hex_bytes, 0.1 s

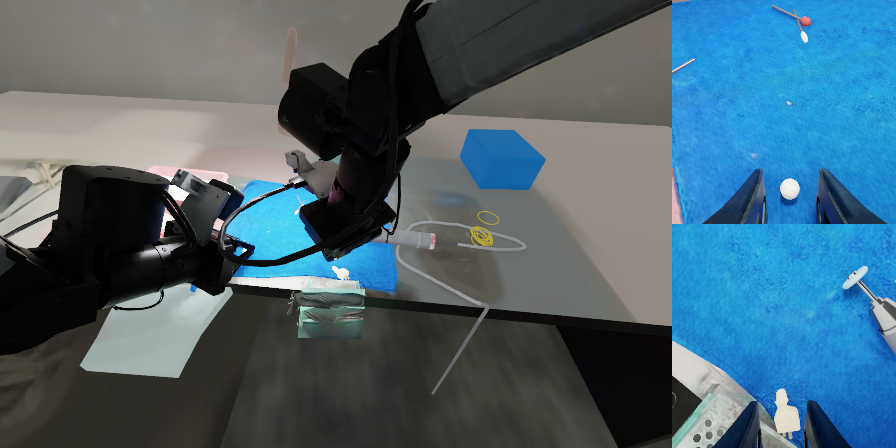R 3 293 275, -19 96 22, 79 2 61, 23. L -141 314 298, 39 55 74, 88 0 -47, 27. Camera 339, 1 67 75, 100 -2 0

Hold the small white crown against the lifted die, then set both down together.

7F9801809800800800C437E98008058007F1800B9C
